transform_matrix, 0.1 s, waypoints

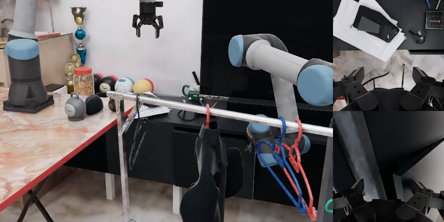R 373 -262 548, 83 13 -54, -55 23 -80, 84. L 466 252 964, 0 1 -100, -9 -100 -1, 85. Camera -1286 -336 1213, 91 26 -32, 27 -96 0
right matrix: -0.023 -0.553 0.833 0.373 -0.964 0.232 0.128 -0.262 -0.265 -0.800 -0.539 0.548; gripper: 0.084
left matrix: 0.996 -0.090 -0.003 0.466 -0.090 -0.996 0.008 0.252 -0.004 -0.008 -1.000 0.964; gripper: 0.085

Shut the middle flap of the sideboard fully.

right matrix: -0.023 -0.551 0.834 0.379 -0.963 0.235 0.129 -0.262 -0.267 -0.801 -0.536 0.551; gripper: 0.085
left matrix: 0.997 -0.080 0.000 0.466 -0.080 -0.997 0.007 0.252 -0.001 -0.007 -1.000 0.964
